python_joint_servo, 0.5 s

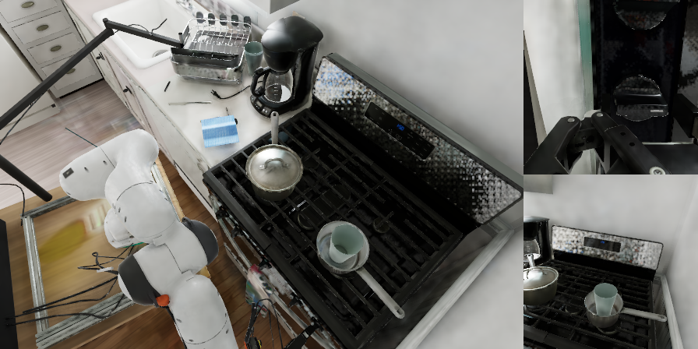R joints -78 75 -11 -73 91 82 -58, 309 -579 -68, 97 23 -6, 6 0 100, 62. Camera 132 -601 976, 26 48 -84, 88 -47 0
arm.servo_j([-1.360, 1.310, -0.197, -1.280, 1.581, 1.426, -1.016])
arm.gripper.move(0.062)

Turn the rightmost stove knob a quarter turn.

arm.servo_j([-1.345, 1.279, -0.185, -1.336, 1.613, 1.475, -1.035])
arm.gripper.move(0.020)
